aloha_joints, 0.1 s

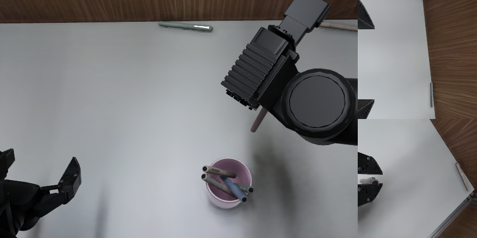R joints -98 -42 110 -117 -157 -28 -81, 484 -170 214, 32 -24 -92, -61 -79 -1, 17. L joints 22 18 17 -160 47 80 21, 373 235 204, 80 -9 -60, -13 -99 -2, 108. Camera 167 -25 872, 37 4 -93, 1 -100 -4
[0.385, 0.308, 0.300, -2.792, 0.815, 1.393, 0.360, 1.00, -1.715, -0.736, 1.916, -2.042, -2.741, -0.495, -1.421, 0.15]

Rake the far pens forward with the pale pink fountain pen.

[0.385, 0.308, 0.300, -2.792, 0.815, 1.393, 0.360, 1.00, -1.716, -0.696, 2.007, -2.004, -2.612, -0.528, -1.397, 0.00]
